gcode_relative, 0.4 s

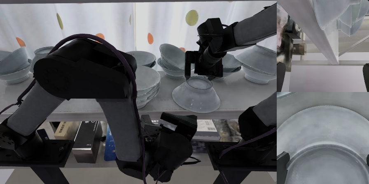R 316 -250 83, 70 -6 -72, -10 -99 -1, 87. L 88 -159 27, 91 -40 -9, 2 -17 98, 86. Camera -241 -10 408, 81 3 -59, 3 -100 -1

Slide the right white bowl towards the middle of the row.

T1 G91 G1 X-29.8 Y-4.3 Z-0.6 A-0.2 B-0.3 C-8.6 S87.0
T2 G91 G1 X0.6 Y-9.2 Z-5.5 A-1.6 B-0.6 C-0.2 S87.0
